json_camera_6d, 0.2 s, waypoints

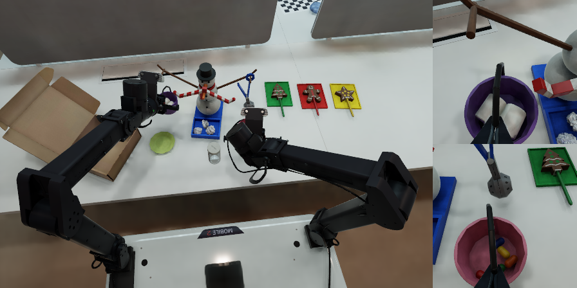R 114 -45 819, 8 -42 90, 100 5 -6, 4. L -184 -151 830, 19 -41 89, 98 18 -13, 4. Camera 824, -2 -49 -87
{"right": {"position": [0.114, -0.045, 0.819], "rotation": [0.018, -0.905, -0.424, 0.997, 0.049, -0.063], "gripper": 0.004}, "left": {"position": [-0.184, -0.151, 0.830], "rotation": [0.104, -0.896, -0.433, 0.976, 0.175, -0.127], "gripper": 0.004}}

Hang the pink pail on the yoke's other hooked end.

{"right": {"position": [0.105, -0.078, 0.821], "rotation": [-0.012, -0.906, -0.424, 0.999, 0.005, -0.038], "gripper": 0.000}, "left": {"position": [-0.184, -0.153, 0.827], "rotation": [0.106, -0.894, -0.434, 0.976, 0.177, -0.127], "gripper": 0.000}}
